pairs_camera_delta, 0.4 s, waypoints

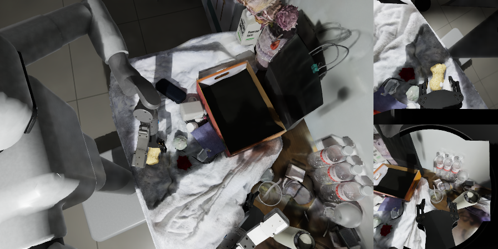R 229 235 706, 64 -33 69, 64 73 -25, 72. L -129 98 907, -6 60 80, -98 -17 6, 68. Camera 969, 0 -30 -96

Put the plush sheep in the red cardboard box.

L: position x=-4 y=+20 z=+28 rotation rx=+0.0 ry=-0.3 rz=+0.2 grip=-4
